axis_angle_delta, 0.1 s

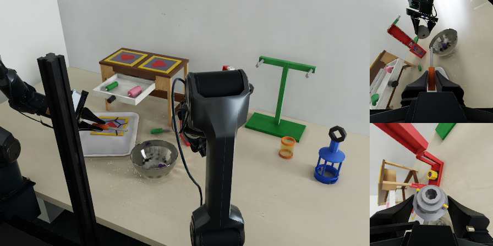R 353 -84 113, 69 37 -62, -34 -58 -74, 72. L 242 172 120, 50 -71 -49, -79 -13 -60, 16. Camera -442 -448 706, 75 37 -54, 44 -90 0

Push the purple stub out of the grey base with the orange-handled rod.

right position: 1.3 -2.7 -1.1; rotation: -0.75 -0.51 0.41 12.9; gripper: 3.1
left position: 0.0 0.0 0.0; rotation: -0.92 -0.38 -0.06 0.1; gripper: 0.0
